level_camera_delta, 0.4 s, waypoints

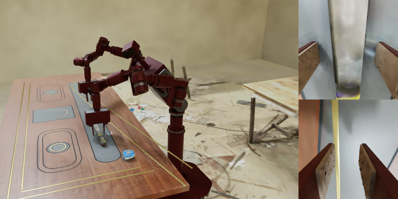R -446 741 2026, -1 100 0, -85 -1 -52, 23. L -305 785 1573, 0 100 1, 94 0 34, 55. Base. Head 46 46. Camera 801, 0 34 94, 100 0 0

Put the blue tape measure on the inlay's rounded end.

R500500500500500500499 L503473495500496500501 B500500499
